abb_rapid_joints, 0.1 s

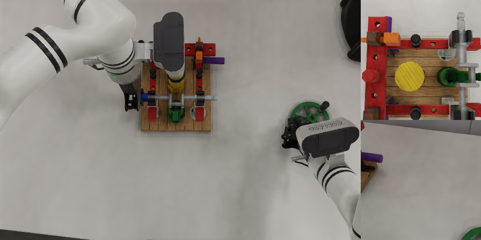R joints 19 90 -150 -83 -16 26 79, 407 -195 18, 67 23 -71, 32 -95 -1, 8. L joints -69 -95 127 51 104 81 225, 399 120 117, -1 -8 -100, -100 -9 2, 16. Camera 105 10 1018, 27 3 -96, 10 -99 0
T_ROB_R: MoveAbsJ [18.6,90.0,-149.5,-82.7,-15.5,25.8,79.1], vmax, fine, tool0;
T_ROB_R: g_MoveTo 8.1;
T_ROB_L: MoveAbsJ [-69.1,-94.6,126.8,51.0,104.3,81.4,225.5], vmax, fine, tool0;
T_ROB_L: g_MoveTo 15.7;

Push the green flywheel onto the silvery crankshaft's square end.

T_ROB_R: MoveAbsJ [19.3,87.6,-149.6,-87.0,-12.9,28.2,79.4], vmax, fine, tool0;
T_ROB_R: g_MoveTo 0.0;
T_ROB_L: g_MoveTo 0.0;
